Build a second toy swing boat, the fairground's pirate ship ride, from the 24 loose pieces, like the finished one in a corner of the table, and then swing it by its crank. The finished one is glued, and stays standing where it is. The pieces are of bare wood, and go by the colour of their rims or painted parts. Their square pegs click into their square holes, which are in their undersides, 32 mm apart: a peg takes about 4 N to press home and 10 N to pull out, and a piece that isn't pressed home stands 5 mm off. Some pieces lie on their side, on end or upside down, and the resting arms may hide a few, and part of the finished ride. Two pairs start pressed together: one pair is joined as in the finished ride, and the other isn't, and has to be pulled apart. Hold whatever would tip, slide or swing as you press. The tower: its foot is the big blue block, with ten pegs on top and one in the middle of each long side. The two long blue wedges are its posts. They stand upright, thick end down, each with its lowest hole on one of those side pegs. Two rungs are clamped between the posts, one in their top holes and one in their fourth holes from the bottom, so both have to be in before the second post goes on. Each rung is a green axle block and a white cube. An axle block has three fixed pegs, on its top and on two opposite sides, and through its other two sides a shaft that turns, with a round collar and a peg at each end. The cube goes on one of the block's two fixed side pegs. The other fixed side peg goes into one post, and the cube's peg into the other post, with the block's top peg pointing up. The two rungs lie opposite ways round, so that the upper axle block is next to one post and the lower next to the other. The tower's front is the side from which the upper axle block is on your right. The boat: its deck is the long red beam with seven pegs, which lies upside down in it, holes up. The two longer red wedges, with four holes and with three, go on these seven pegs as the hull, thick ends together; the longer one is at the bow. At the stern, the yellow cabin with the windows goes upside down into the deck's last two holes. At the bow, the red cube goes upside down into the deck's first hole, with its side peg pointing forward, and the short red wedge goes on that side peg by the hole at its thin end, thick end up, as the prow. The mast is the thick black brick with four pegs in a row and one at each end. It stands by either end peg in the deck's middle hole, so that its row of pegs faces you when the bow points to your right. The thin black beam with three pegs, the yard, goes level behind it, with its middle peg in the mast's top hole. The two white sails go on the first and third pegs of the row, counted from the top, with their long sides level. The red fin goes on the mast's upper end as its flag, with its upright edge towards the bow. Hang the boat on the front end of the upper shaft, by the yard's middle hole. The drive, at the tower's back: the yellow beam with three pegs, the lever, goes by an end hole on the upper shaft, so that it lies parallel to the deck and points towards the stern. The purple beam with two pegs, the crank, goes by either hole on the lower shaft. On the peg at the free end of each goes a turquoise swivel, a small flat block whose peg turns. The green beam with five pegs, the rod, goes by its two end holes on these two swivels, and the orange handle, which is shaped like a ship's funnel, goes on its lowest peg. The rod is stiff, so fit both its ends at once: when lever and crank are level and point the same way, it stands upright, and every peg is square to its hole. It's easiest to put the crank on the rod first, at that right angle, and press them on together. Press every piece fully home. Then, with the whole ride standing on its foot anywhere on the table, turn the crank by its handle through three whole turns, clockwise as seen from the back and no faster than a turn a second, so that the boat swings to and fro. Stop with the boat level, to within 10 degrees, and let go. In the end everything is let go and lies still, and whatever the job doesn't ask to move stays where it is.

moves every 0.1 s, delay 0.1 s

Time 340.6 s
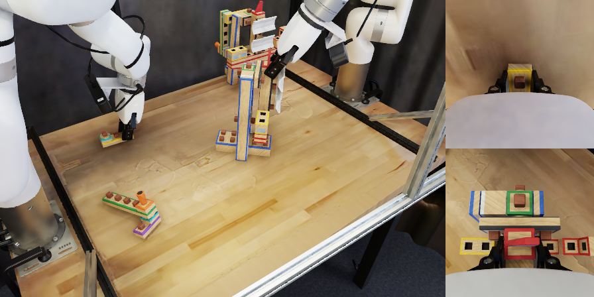C540 R528611464450586507515501599031e613535550 L422671473477597488547500411031e412539403

L500500500500500500469
L500500500500500500469
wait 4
L500489500
L500479500
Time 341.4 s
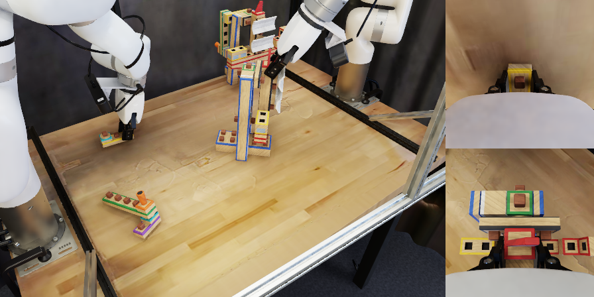C540 R528611464450586507515501599031e613535550 L422671472477597488546500411031e411539402

L513468501500497494490
L524464499498495490490
L542461500495490481490
L556462499493486473490
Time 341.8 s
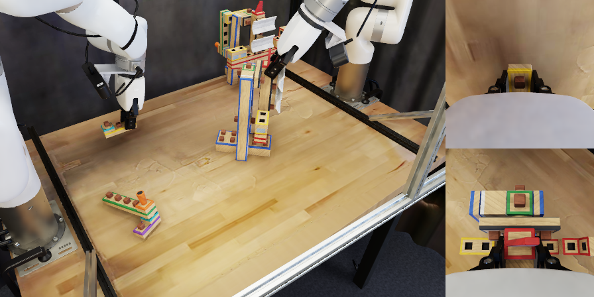C540 R528611464450586507515501599031e613535550 L429659471489598483552491415031e404536399

L557462501489484468490
L555462499485482466490
L550464502483482467490
L548466500481483467490
